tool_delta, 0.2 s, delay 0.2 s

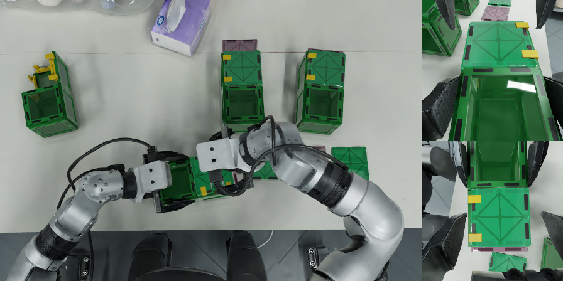R 6 747 128, -56 82 -11, -19 1 98, 79. L -47 781 112, 87 47 16, 18 1 -98, 81. Camera 860, 0 97 24, 100 0 0

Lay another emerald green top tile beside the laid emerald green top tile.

R487497517498500500501 L486496498503496495485
